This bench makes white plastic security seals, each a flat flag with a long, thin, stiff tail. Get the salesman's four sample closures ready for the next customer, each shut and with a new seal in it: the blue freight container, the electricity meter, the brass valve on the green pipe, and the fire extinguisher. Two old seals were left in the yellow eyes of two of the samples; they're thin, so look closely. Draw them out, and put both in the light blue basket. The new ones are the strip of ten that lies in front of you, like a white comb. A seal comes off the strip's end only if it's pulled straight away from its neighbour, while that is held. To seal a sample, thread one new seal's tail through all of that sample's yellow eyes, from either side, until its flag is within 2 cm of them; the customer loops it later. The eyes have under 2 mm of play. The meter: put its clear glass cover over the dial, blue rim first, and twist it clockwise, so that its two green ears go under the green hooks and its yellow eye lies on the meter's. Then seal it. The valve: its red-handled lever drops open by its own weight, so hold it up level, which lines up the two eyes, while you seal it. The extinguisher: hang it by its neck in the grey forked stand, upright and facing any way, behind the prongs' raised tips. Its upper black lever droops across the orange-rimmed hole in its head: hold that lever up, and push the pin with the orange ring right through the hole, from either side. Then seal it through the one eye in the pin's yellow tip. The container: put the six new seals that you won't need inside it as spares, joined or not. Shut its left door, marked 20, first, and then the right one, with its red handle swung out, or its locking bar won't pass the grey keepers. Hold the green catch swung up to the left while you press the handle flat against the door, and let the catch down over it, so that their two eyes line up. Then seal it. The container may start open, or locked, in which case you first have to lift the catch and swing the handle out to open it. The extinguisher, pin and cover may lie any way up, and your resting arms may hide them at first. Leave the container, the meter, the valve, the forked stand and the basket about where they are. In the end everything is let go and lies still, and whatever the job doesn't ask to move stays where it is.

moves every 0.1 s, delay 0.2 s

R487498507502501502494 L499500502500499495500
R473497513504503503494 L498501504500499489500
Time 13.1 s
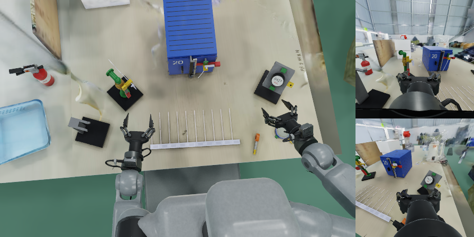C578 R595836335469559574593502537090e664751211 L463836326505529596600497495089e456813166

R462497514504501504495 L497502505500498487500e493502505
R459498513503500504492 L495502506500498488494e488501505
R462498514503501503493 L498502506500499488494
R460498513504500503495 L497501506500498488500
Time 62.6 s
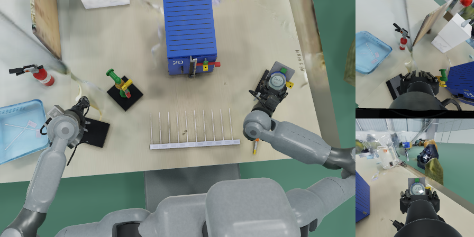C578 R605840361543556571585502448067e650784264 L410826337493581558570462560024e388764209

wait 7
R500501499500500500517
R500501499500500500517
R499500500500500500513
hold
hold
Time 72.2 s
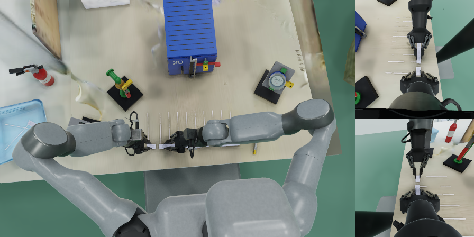C578 R486873296436577492495506600019e616771305 L472871296537593497505495400018e408725275

R501498500500500500514 L501481500e492489485
R501497501500500500505 L502480500
R506492502 L502484500
R509488502 L501490499
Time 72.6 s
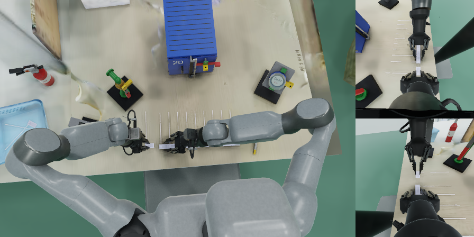C578 R486873296436577492495506600033e616770305 L471864296537593497505495400019e406721271

R509487503e508484501 L500494498
R508490503e505485501 L500495499
R506492504 L500495498
R505493503 L501496498
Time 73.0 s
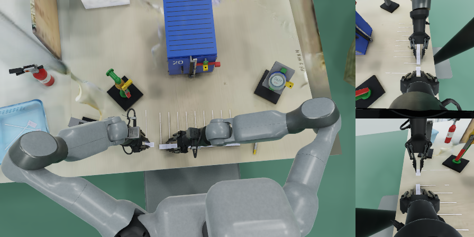C578 R489869296436577492495506600033e618766305 L471861296537593497505495400019e405718269

R505493502 L501496498
R505493501 L500496499
R505493502 L500496499
R503496501 L500498499
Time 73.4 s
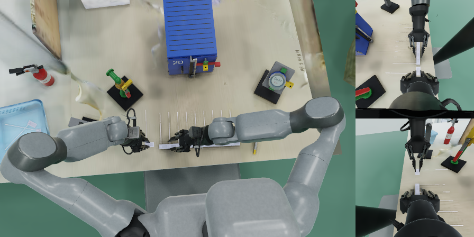C578 R491866296436577492495506600033e620764304 L471860296537593497505495400019e405717268

R502498502 L501499498
Re498494502
Re498494502
hold
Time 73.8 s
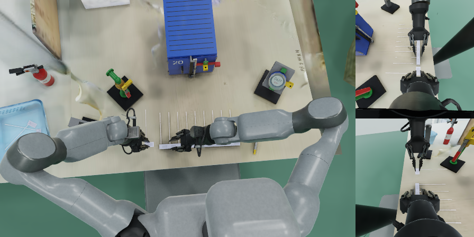C578 R492866297436577492495506600033e621762304 L472859296537593497505495400019e405717268

hold
hold
hold
hold
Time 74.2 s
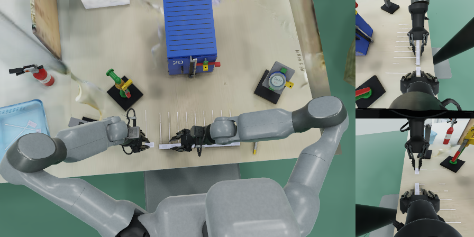C578 R492865297436577492495506600033e622761304 L472859296537593497505495400019e405717268

hold
R504489509502505500500 L507493510499496497490
R509478519504509500500 L514486519497493495490
R511470523505511500500 L517482526497492494490
R508480517504508500500 L511489518498495497490
R507479515504507500508e508485497 L511490517498495497490
R511477520505510499508e508481497 L515486520497493495490
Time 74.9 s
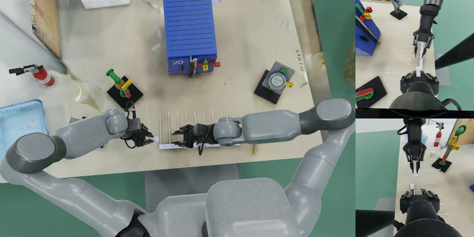C578 R495857304436577504507500600033e626757302 L477854303544590497515490402019e405717268

R512471524506511500506 L517483526497492495490
R508481514503507500500 L510490517498495497490
R508480515503507500505 L511490516498495497490
R510476520505510499500e504482498 L515487519496493495490
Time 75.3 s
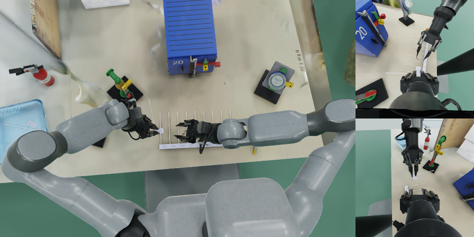C578 R499848312439577518522494597041e630751300 L483848310550586498524483404019e406718269

R511470524506511500500e504478498 L518483525497492494490
R506480515504506500500 L511490518498495497490
R507480515504507500500 L511490516498495497490
R510476520505510500500 L516486519497493495490e501506504
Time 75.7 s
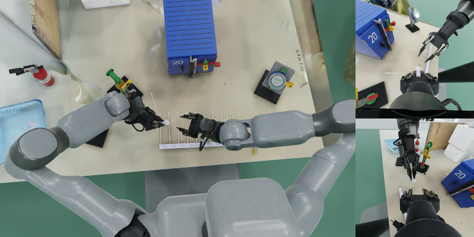C578 R503839319442576531534488593044e632746299 L489842317556583499532477408019e406719271

R510470523505511500500e501480499 L518483524497492494490
R507480515503507500500e497479501 L512489517498495496490
R506479516505506499508 L511490517498495497490
R510476519505509499508 L516486519496492496490
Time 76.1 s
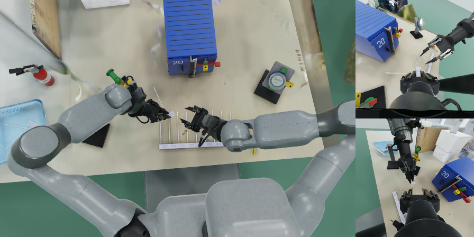C578 R506831326446574541545484588044e632742298 L494837324561579502539472412019e407720273

R510470522506510500505 L518483524496492495490
R506479515504507500500e496484501 L511489517498495496490
R506480515504507500505e494482502 L511490517498495496490
R509476519505509499505 L516487519497493495490
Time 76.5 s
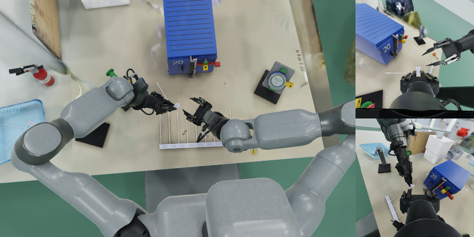C578 R511821334454571553557478579052e631736299 L501831332566575504546464419019e409720275

R509473520505509500500 L517484522497493495490
R504478515504506500500 L512489516498495497490
R501489507502503500500 L510492514498495497490
R499496502 L510492513498495497490
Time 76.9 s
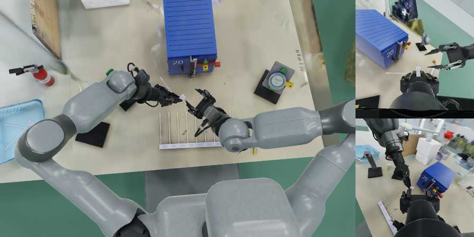C578 R514814340461569561564473572055e630732299 L505826338570571507550458424019e410721277

Re497493500 L509492512499496498490
Re497492500 L508493510499497498490
L507495508
L505497507499498499490e507495505
